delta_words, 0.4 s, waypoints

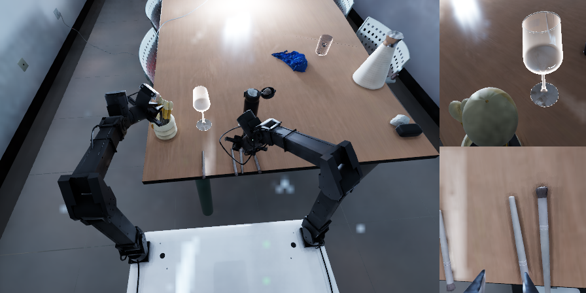R 66 780 527, -30 90 32, 94 34 -9, 27. L -245 632 631, 49 42 77, 76 23 -61, 13. Camera 881, -1 82 57, 100 2 0

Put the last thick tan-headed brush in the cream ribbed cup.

R right 68 down 35 near 7 tipaway 7 ccw 12 tipright 16 open 1 L left 35 down 1 away 72 tipnear 18 ccw 17 tipright 3 close 13
